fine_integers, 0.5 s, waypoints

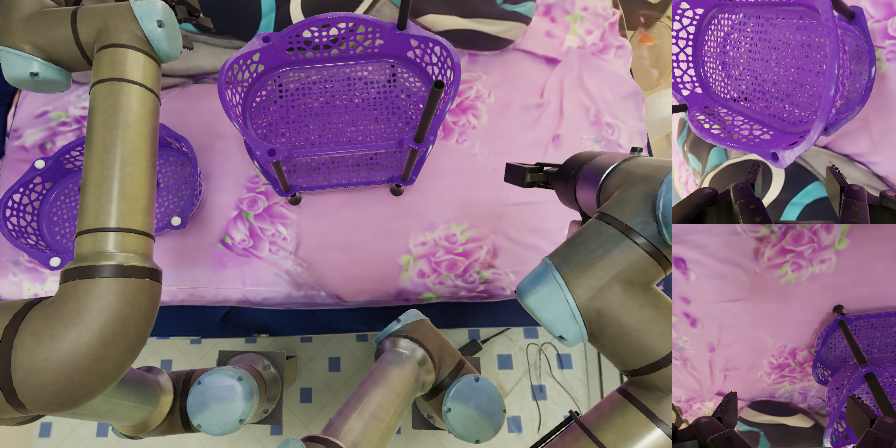R 373 -294 457, 50 -2 -87, 3 100 -1, 88. L 654 289 417, 30 -51 -80, -23 78 -58, 56. Camera 121 1 1034, 27 3 -96, 2 -100 -3
37275,-29444,45653,302,26222,-261,8755,65438,28872,41706,-4569,27509,-8588,5618

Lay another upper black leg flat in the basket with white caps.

37276,-29443,45655,302,26222,-261,8760,64234,14660,42290,2673,25929,-8282,5615
